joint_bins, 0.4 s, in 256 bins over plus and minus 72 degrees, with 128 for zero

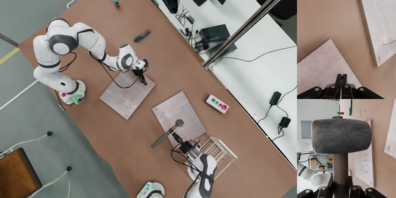R joints -35 -1 46 -147 89 107 -56, 385 -199 252, -6 96 -26, 4 -26 -97, 27. L joints 23 34 -50 -130 -55 156 55, 472 196 67, -5 -72 -70, -35 -64 68, 5. Camera 325 -31 1357, 7 9 -99, 78 -62 0

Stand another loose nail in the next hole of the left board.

128 128 128 128 128 128 128 0 146 137 111 118 127 133 190 0
